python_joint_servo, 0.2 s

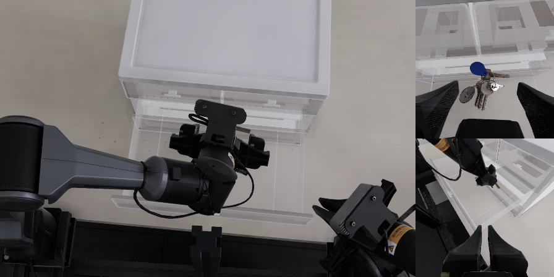R joints 46 0 -17 14 63 -17, 56 -195 181, 45 62 -64, 81 -58 1, 9. L joints -86 102 -61 49 55 -106, 180 -26 136, 63 -6 -78, -11 -99 -1, 90. Camera -131 -27 978, 34 3 -94, 9 -100 0
right.servo_j([0.803, 0.000, -0.299, 0.237, 1.091, -0.304])
right.gripper.move(0.009)
left.servo_j([-1.495, 1.776, -1.065, 0.854, 0.960, -1.851])
left.gripper.move(0.090)

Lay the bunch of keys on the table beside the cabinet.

right.gripper.move(0.007)
left.servo_j([-1.478, 1.789, -1.070, 0.855, 0.941, -1.844])
left.gripper.move(0.050)
